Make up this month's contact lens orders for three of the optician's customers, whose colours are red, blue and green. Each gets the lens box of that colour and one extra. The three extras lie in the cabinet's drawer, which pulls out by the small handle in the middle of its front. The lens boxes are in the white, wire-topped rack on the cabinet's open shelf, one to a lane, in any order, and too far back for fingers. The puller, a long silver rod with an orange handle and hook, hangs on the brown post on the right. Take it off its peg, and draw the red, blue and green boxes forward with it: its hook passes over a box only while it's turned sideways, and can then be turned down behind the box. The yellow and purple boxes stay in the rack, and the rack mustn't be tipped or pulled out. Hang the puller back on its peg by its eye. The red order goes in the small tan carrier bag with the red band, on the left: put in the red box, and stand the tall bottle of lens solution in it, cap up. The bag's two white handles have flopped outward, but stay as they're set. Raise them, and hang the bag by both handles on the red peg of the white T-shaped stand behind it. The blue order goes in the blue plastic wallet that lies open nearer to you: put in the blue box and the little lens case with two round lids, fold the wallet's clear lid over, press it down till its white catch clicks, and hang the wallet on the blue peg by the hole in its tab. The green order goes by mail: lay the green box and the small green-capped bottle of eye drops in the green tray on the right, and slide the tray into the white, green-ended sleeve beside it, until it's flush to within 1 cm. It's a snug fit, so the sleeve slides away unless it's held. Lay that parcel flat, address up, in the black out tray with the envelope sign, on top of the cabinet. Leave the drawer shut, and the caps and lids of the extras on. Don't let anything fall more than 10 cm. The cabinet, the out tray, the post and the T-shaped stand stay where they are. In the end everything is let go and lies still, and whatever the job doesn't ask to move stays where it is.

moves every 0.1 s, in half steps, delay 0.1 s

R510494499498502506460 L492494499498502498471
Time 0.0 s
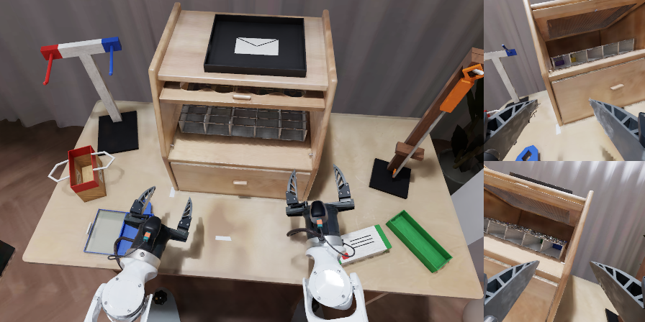C556 R544655350495489599595469501088e548658204 L457672340521512597595521476088e432654199

R520486497497504512460 L486488497498504498471
R538470493498508522473 L467474492496508498484
R549462491496510528493 L455466489492512497500
R558456492494510530500 L447456490494514496500
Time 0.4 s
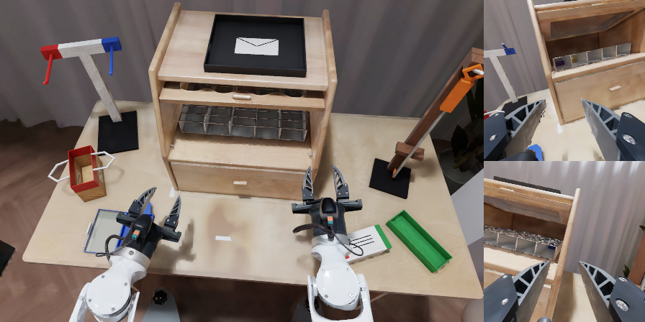C556 R549651350500492600598481498048e546658203 L453669339527515595594518471060e428653198

R560454492494510530500 L447456490494514496500
R560452496496512526500 L445458490492512497500
R560452500496512522500 L447456490492512497500
R561452506493510521500 L447456490492512497500
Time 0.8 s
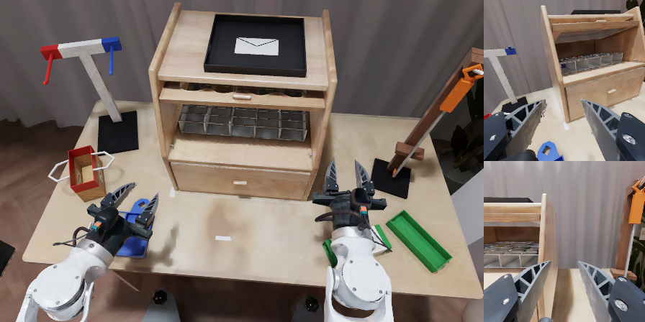C556 R561644348509499600600503492047e543658205 L443660336537519591591512460060e418650198

R563452510493510517500 L447458490494514496500
R563450514493510515500 L447458492494514496500
R561452514493510515500 L443460492492512497500
R561450514495512512500 L445458492492512497500
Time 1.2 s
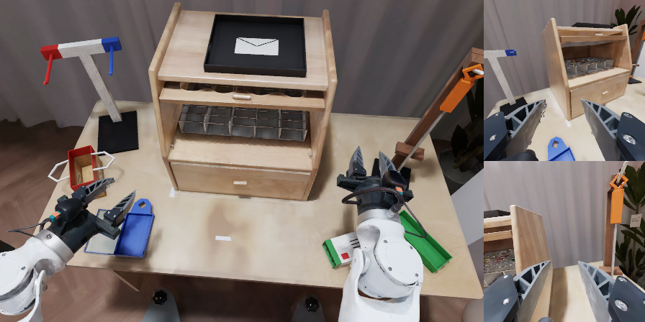C556 R573637351515508599598515484047e543660215 L433651334548523585586505450060e409647201

R561452514493512513500 L445460492492512497500
R561454516493510509500 L458472495496508498500
R563452516494510504500 L470482498498504498500
R565458516492512499500 L488492499
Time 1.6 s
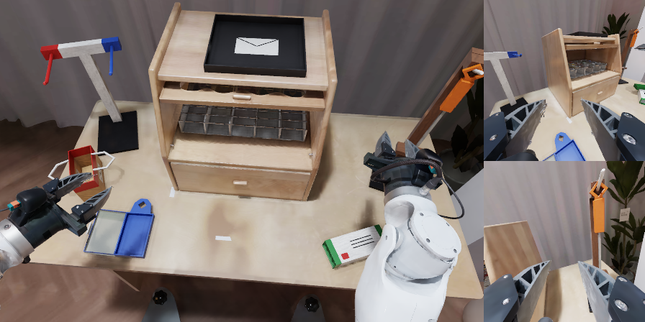C556 R585629353521517596595521476047e546661229 L424645332555525579582501443060e402643204

R563458518492512495500 L494496502
R561462518489512491500e556482554
R555466514489512487500e582476528
R535476512493506488500
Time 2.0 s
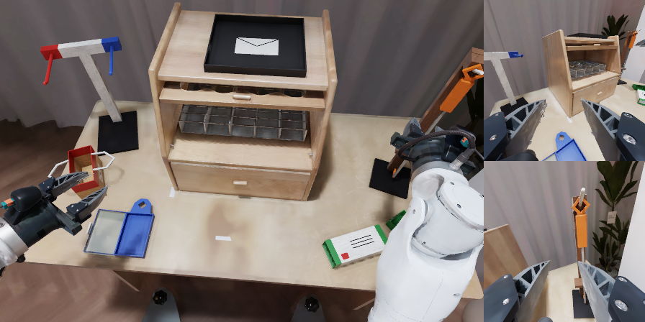C556 R598622356531523592593515466047e555658241 L423644332556526579582500442060e401643205

R527486510493504490500
R527490508493504492500
R525486508495504490500
R519490507495504492500
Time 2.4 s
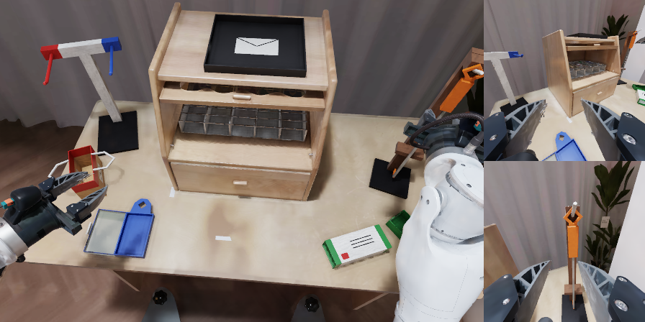C556 R605618358536524590592507462047e567654242 L423644332556526579582500442060e401643205

R514492505496504494500e536482501
R510494503
R510496505498502496500
R510496505498502496500
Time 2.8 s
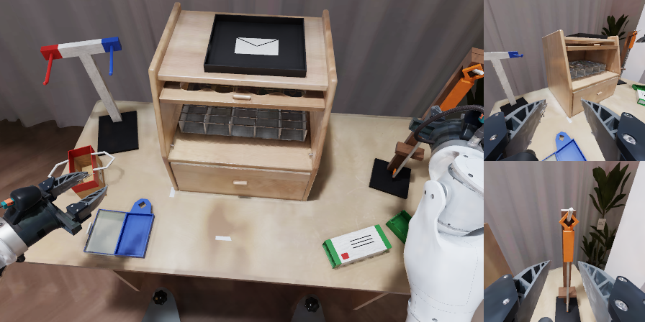C556 R608617359539525589591503459047e573651243 L423644332556526579582500442060e401643205

R512494503496502496500e536480496
R512494503496502496500e542476493
R510496501
hold
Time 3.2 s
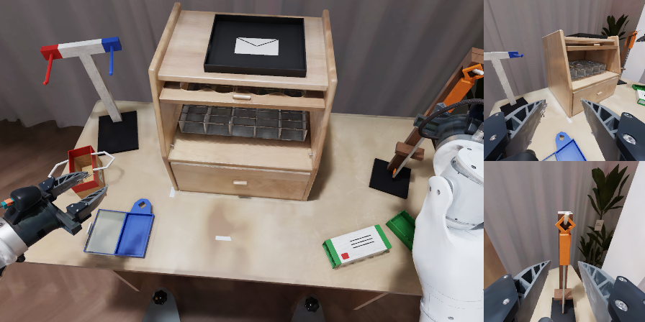C556 R610615359541526587591499458047e578648243 L423644332556526579582500442060e401643205

hold
hold
R503502510
R507506518
R514510531502502500500
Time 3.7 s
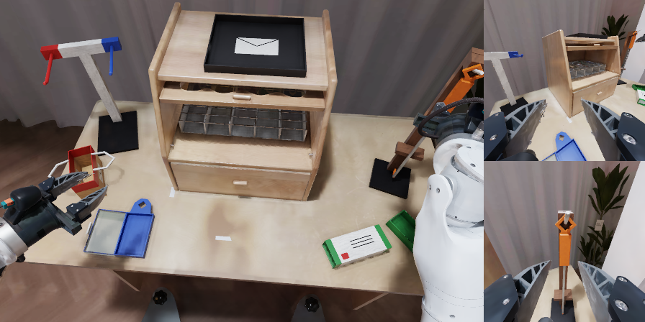C556 R611616361541526587591499458047e580647243 L423644332556526579582500442060e401643205

R519512537e533474508
R512510527498502500500e536472501
R513508521
R510508523
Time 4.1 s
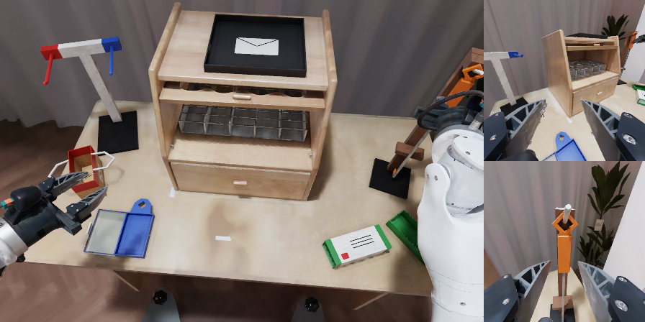C556 R614618367542526587590500456047e584643244 L423644332556526579582500442060e401643205

R512508521
R509504517e524478500
R505502510e526478496
R507502508
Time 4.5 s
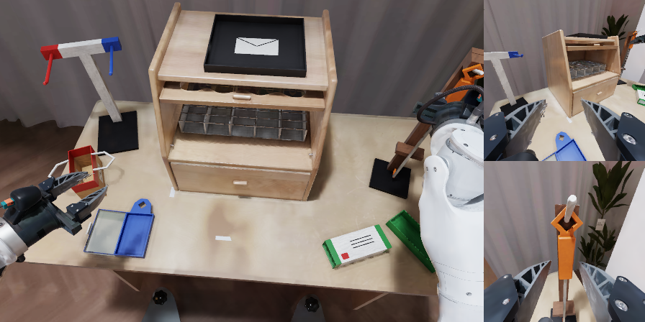C556 R615619371542526587590500456047e587640246 L423644332556526579582500442060e401643205

R505504512
R505502512
R502500506500500500460e512488499
R502498502500500500460e512490495
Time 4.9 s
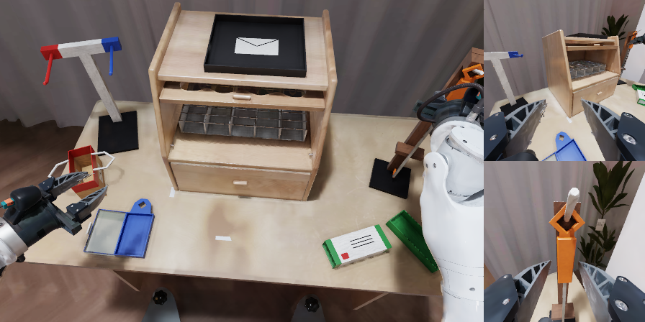C556 R616620373542526587590500457039e588639246 L423644332556526579582500442060e401643205

R502498500500500500469
R500500500500500500477
R500500500500500500477
R500500500500500500477
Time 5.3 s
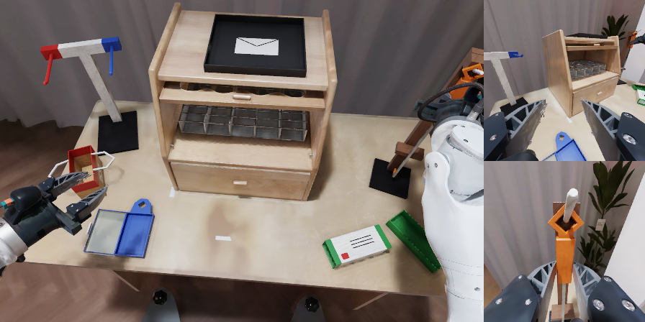C556 R617619373542526587590500456024e590637246 L423644332556526579582500442060e401643205

R500498500
R500494500
R500492500
R500490500e514486497
R500494500e514486495
R500494500
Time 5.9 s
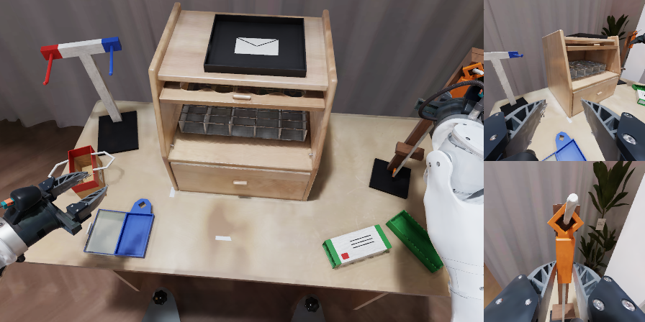C556 R616619373542527587590500456024e591636246 L423644332556526579582500442060e401643205

hold
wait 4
R498494496500498500490
R495492492500494502490
R492488476
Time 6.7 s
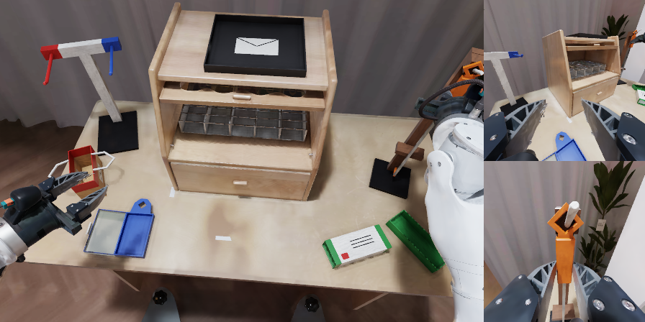C556 R616618372541527587591500458024e592635245 L423644332556526579582500442060e401643205

R490484465500498500490e520488469
R485478459e522486466
R485476457
R475484458502498496490
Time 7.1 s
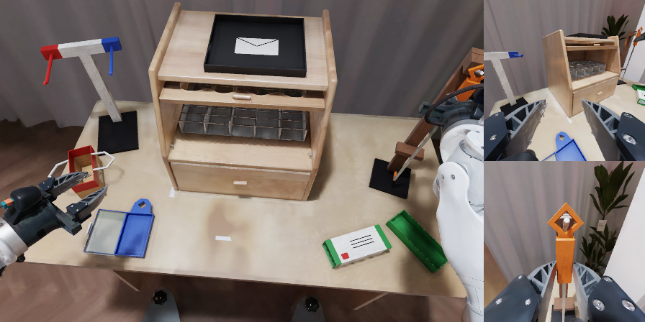C556 R613614365539527588591501459024e595634239 L423644332556526579582500442060e401643205

R469488458505496492490e513494451
R457502459511494485490e514494435
R449510459513494479490
R441520458513492481490
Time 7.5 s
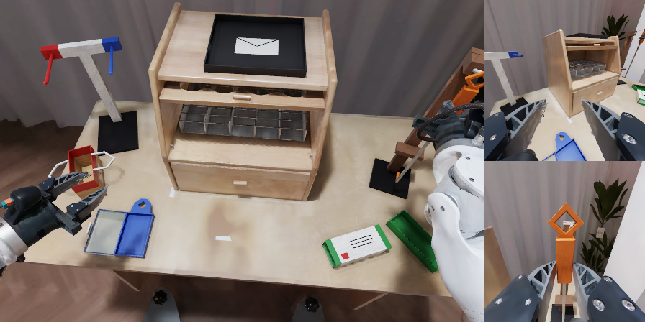C556 R606611357539517591592495462024e596634229 L423644332556526579582500442060e401643205

R441516458515492481490
R441520458513492479490
R441522460511490479490
R441522460511490481490
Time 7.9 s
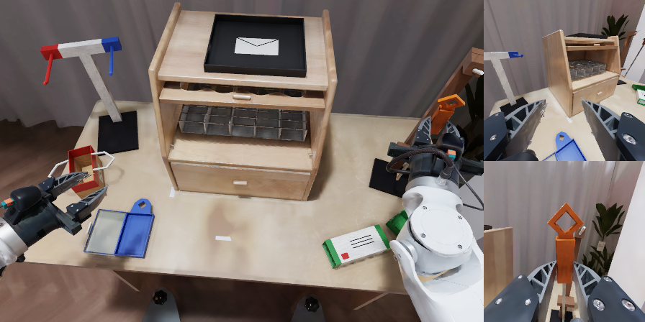C556 R594612349535500594593485465024e596634216 L423644332556526579582500442060e401643205

R441520460513492481490
R443522458513492481490
R445522458513490481490
R447522456511490479490
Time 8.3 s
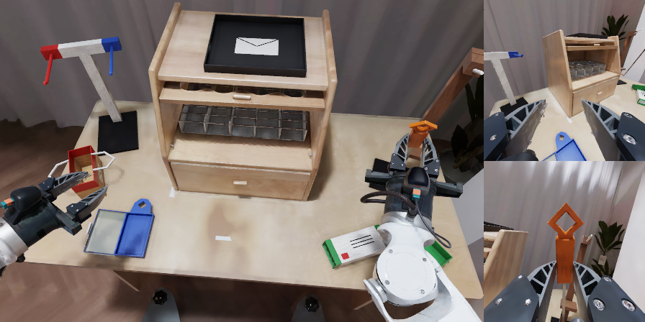C556 R582613340528483595592475468024e595631206 L423644332556526579582500442060e401643205

R451522453511490479490
R452522451513490479490e493482460
R456522451513490479490e493482460
R462526450511488479490
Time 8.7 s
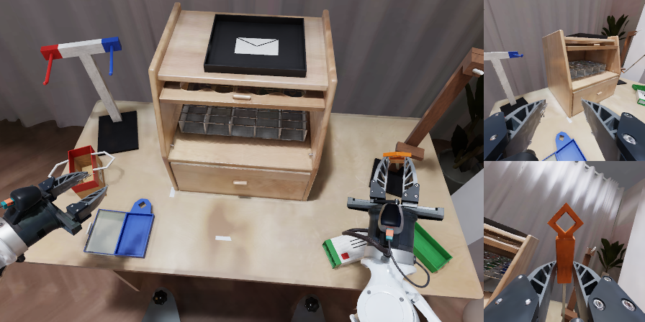C556 R572615331517468593589463472024e595627198 L423644332556526579582500442060e401643205

R466524448511488479490
R468522444510488477490
R470522444510486477490
R474522442510486477490
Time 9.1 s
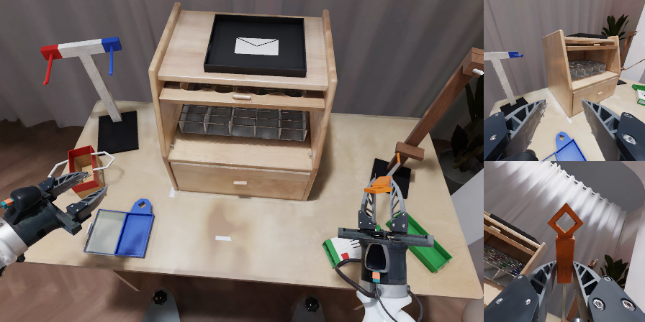C556 R563617319501457590584452476024e595621192 L423644332556526579582500442060e401643205

R474520440510486475490e492474468
R476520440510486475490e490478469
R480520441512488477490
R478520441512486475490
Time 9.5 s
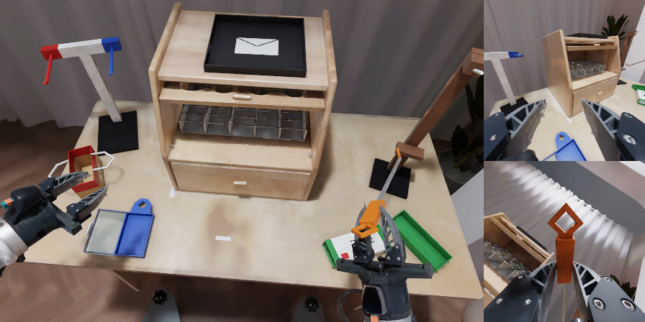C556 R556619306482449584577440480024e594615186 L423644332556526579582500442060e401643205

R476520442512486475490
R476522446510486475490
R474524450508486475490
R473528452508484475490
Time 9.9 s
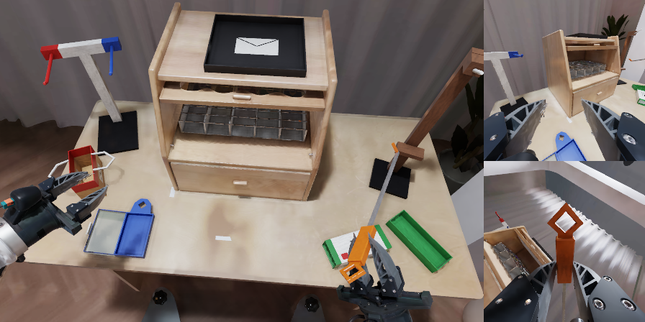C556 R549622294463446575567428482024e593612183 L423644332556526579582500442060e401643205

R473532454506482476490
R471536458504482474490e493496490
R469538462504480474490e493500492
R470540466504480474490
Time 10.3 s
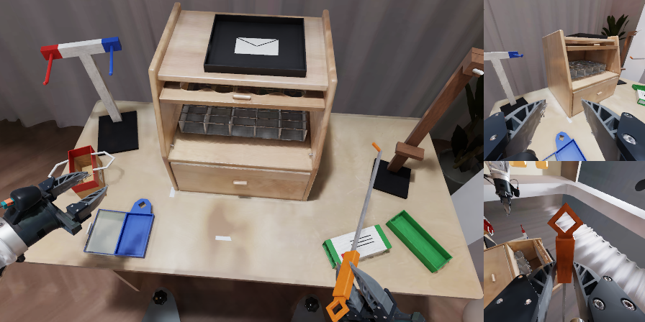C556 R542628284442451565555418487024e593610182 L423644332556526579582500442060e401643205

R468542470504480472490
R464548472502478472490
R464552474500478470490
R464552476498478470490
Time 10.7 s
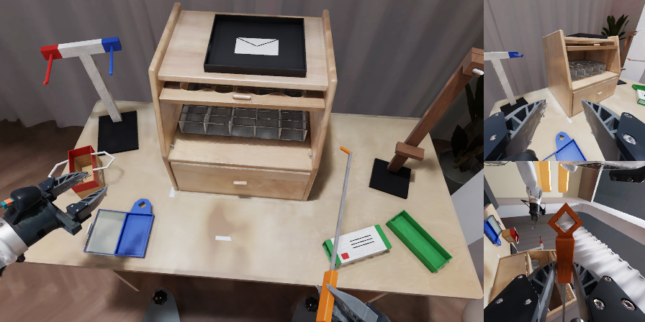C556 R534638277423463553539408493024e595609184 L423644332556526579582500442060e401643205

R464550478498480472490
R469544490500482474490
R476538502500484476490
R485532519501488480490
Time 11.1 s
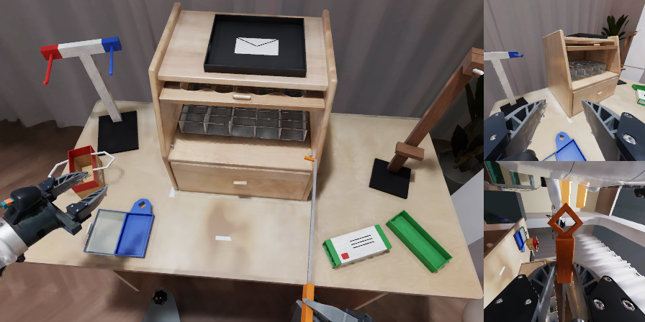C556 R526647274411481541520402498024e599608189 L423644332556526579582500442060e401643205

R490526533499492484490
R499520550499496486490
R504514554499498488490
R505508540501500492490
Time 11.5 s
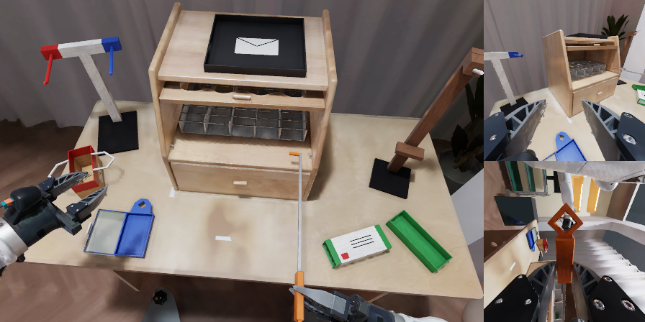C556 R524653282407492536508400500024e602610196 L423644332556526579582500442060e401643205

R504506532
R504508532500500496490e514496535
R504506528500500494490e516490535
R504508522
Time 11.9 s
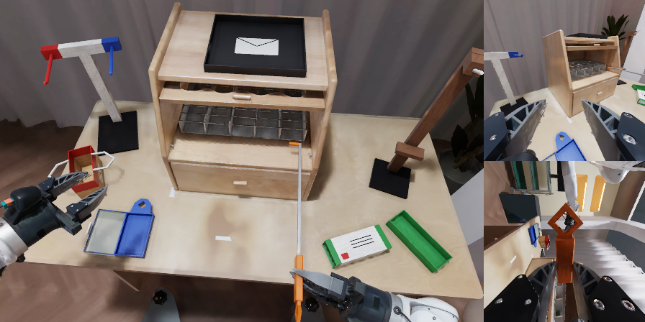C556 R525653289407495536505400499024e604611202 L423644332556526579582500442060e401643205

R503506518500500496490
R503504514
R503504512
R505506514500502498490
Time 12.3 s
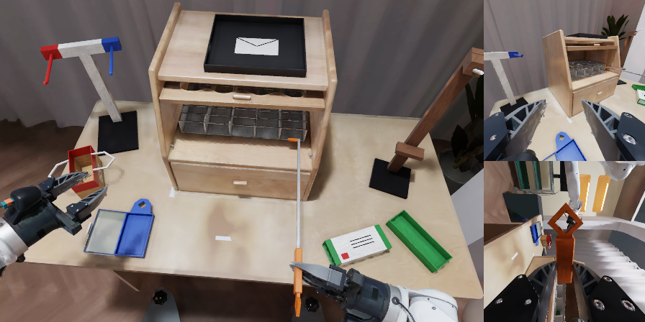C556 R525654292407497535503400499024e605611205 L423644332556526579582500442060e401643205

R505504516500502496490e507492518
R503504514e509490519
R502504506
R502504502
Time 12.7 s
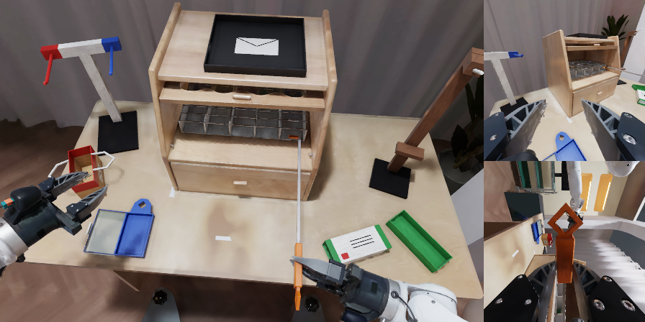C556 R525655294407499536501400499024e606610208 L423644332556526579582500442060e401643205

hold
hold
R502502502
R502502502
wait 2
R505500510498498502490
R507500520
R507496546
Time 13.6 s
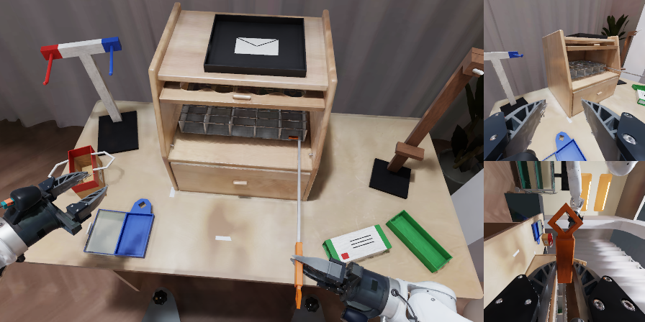C556 R526655296406499535502400500024e606612209 L423644332556526579582500442060e401643205

R506494562500498500490
R507492572e495536544
R507492574e493534549
R505494572
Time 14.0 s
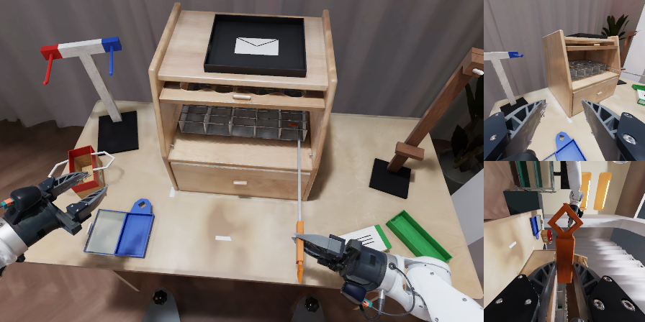C556 R528655308406499535502400501024e605619216 L423644332556526579582500442060e401643205

R505492574
R507492574
R509494574e490518561
R507496574e493510567
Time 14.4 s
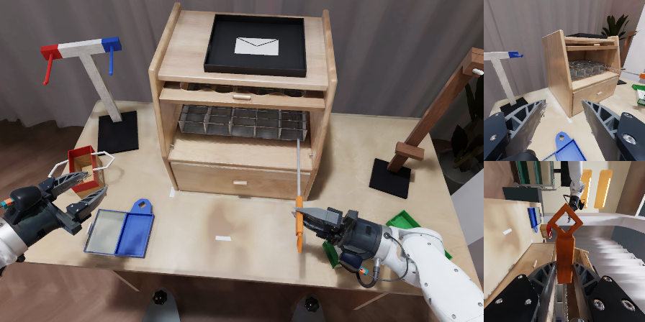C556 R529654322406498534502400501024e601627225 L423644332556526579582500442060e401643205

R507498574
R505496572
R507496574
R509496574e491484577
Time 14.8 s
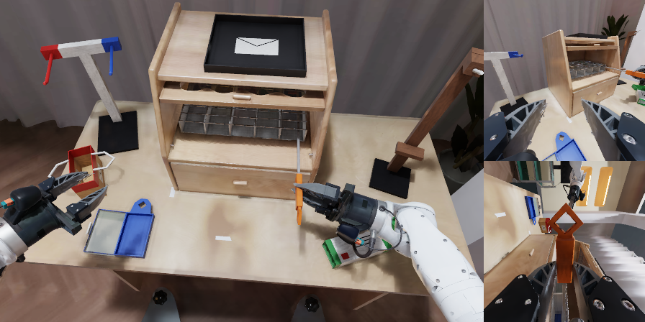C556 R530654337406498534502400501024e598630238 L423644332556526579582500442060e401643205

R507498572
R506502554499500488490
R502504536499500480490
R505500516498500472490
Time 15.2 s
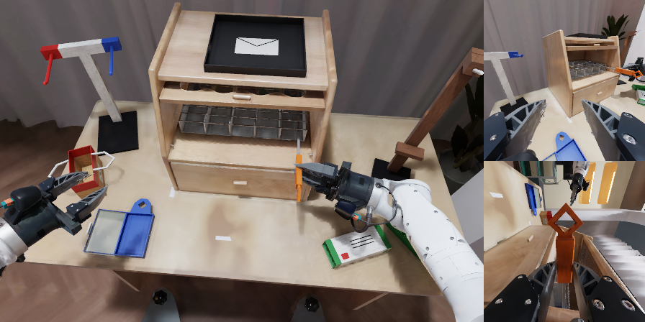C556 R531654350406503535497400501024e597627250 L423644332556526579582500442060e401643205

R502502504498498464490e532442502
R500498498497498462490e534436500
R498500494497498460490
R498498494497496462490
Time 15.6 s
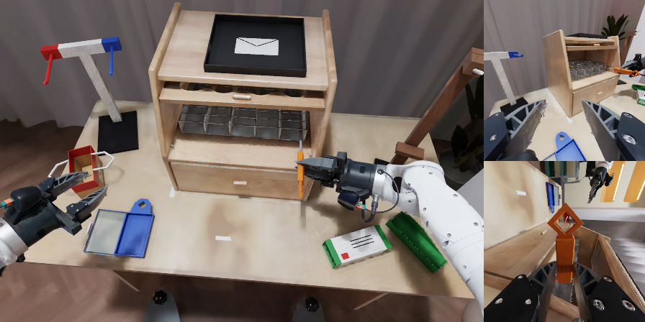C556 R533656351411529535471404504024e601617251 L423644332556526579582500442060e401643205

R498498494498496464490
R498498496499498464490
R498500496499498462490
R494496476498498478490
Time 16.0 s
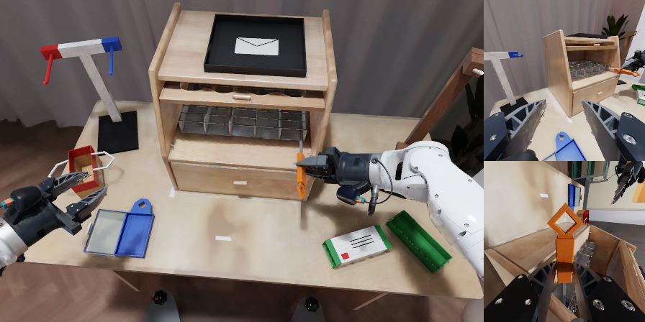C556 R534657351422554534445417507024e604610250 L423644332556526579582500442060e401643205

R491492459e518470473
R494502442e521468458
R489502433
R489502425
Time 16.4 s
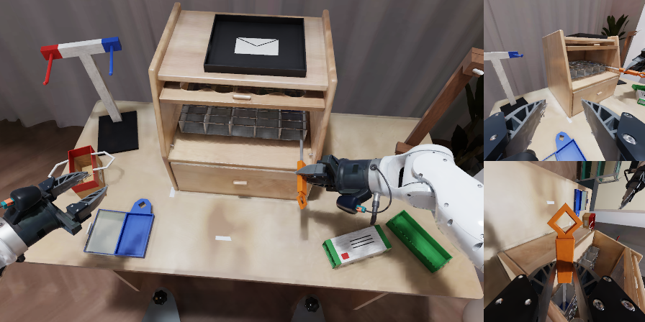C556 R533656343426558534440420507024e608604244 L423644332556526579582500442060e401643205

R489502423
R489502423
R487502425
R489504425
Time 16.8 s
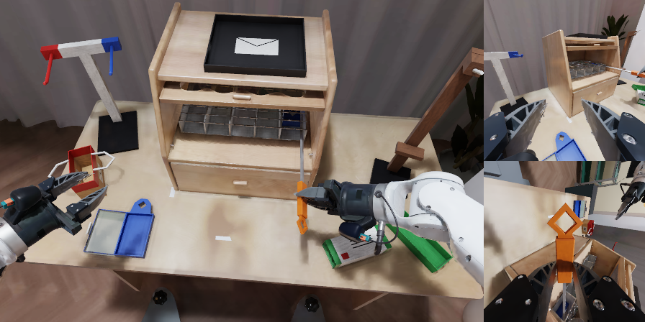C556 R532656328426558534441420507024e611597233 L423644332556526579582500442060e401643205

R489504423
R489502425
R489502427
R490502437
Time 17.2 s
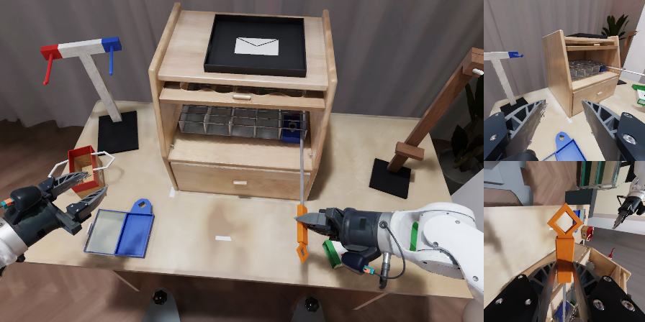C556 R530656314426558534440420506024e612589223 L423644332556526579582500442060e401643205

R490502445
R491502451
R493502454
R494500476500498504490
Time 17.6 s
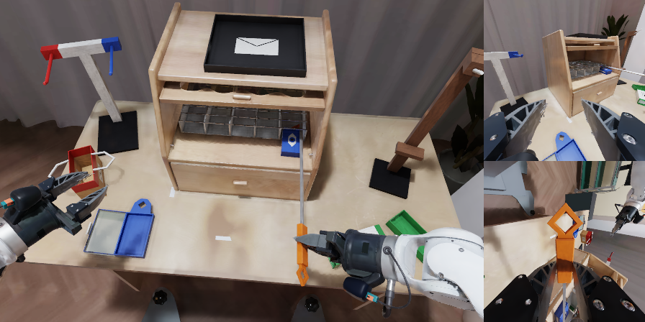C556 R529656303426558533440420506024e611582217 L423644332556526579582500442060e401643205

R496500498500498506490
R498500504501500520490
R496496500502500534490
R500500498501500536490
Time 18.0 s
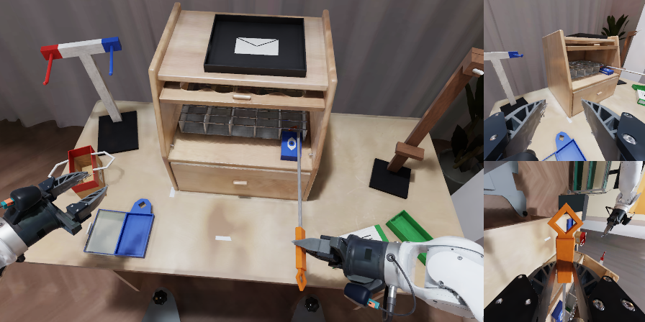C556 R528655302419548533450413504024e611582217 L423644332556526579582500442060e401643205

R500502500501500536490
R500502500502502536490
R500502500502502536490
R500500498501500536490
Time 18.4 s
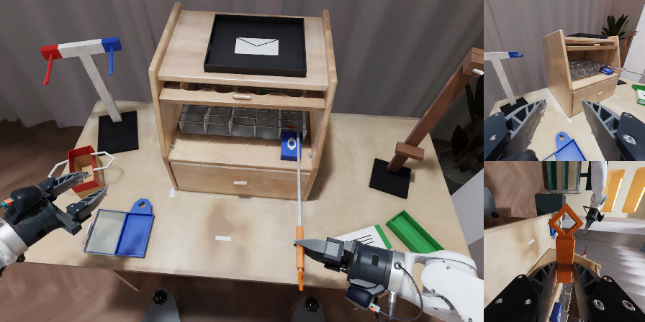C556 R527653302409523534476403502024e612588222 L423644332556526579582500442060e401643205

R500500498501500536490
R496504470502500526490
R494506442501500518490
R469504456499500510490
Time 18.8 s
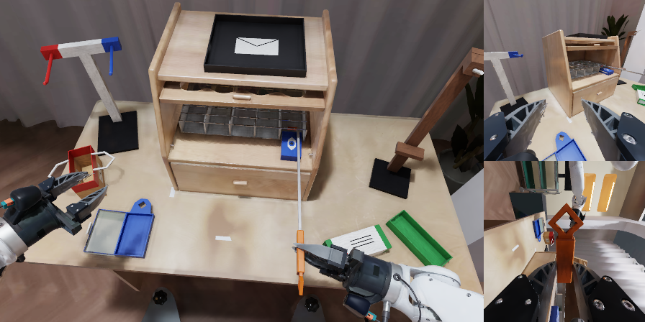C556 R527653299406501535499400500024e612595226 L423644332556526579582500442060e401643205

R449506484
R458496495
R468498496
R468500500
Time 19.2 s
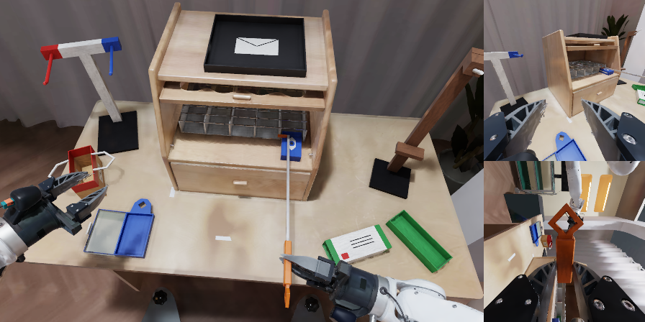C556 R520654295406499535501400500024e611597227 L423644332556526579582500442060e401643205

R466498498
R474498500
R478498500
R484498499
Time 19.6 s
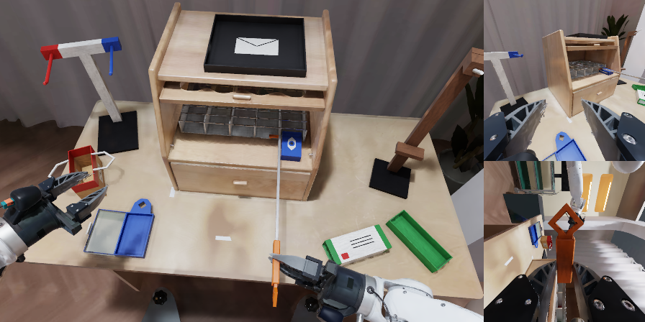C556 R514654296406499535501400500024e611599228 L423644332556526579582500442060e401643205

R486498499
R484498499
R482498499
R484498499
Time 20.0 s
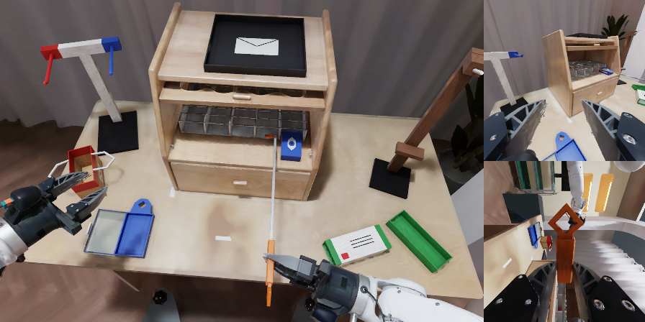C556 R512654296406499535501400500024e611600229 L423644332556526579582500442060e401643205

R490498499
R496496498
R498498498
hold
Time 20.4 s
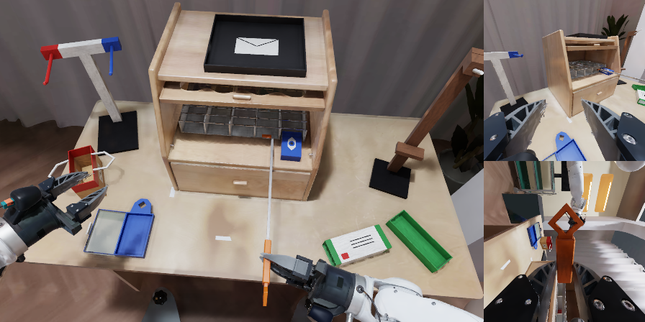C556 R510654296406499535501400500024e611601230 L423644332556526579582500442060e401643205

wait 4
R501500508
R501504518502502502490
R507504546
R509500566
R511498565
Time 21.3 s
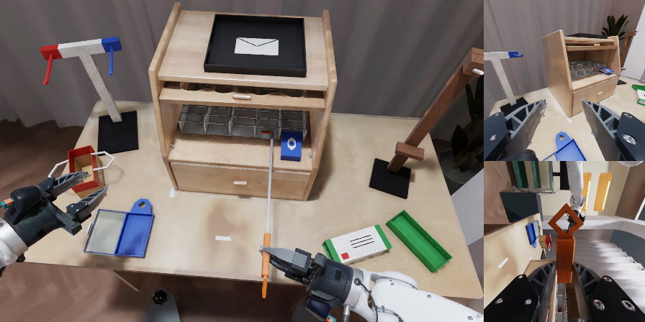C556 R510655301406498535503400500024e610604232 L423644332556526579582500442060e401643205

R509498566
R509498574
R509494574
R511496571
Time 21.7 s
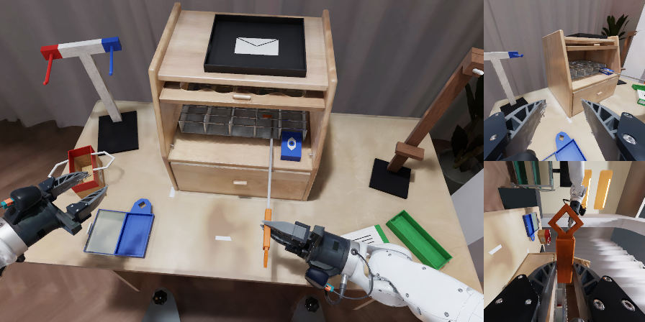C556 R511654315406498535503400500024e608609238 L423644332556526579582500442060e401643205

R511498569
R511498573
R511498573
R511498573
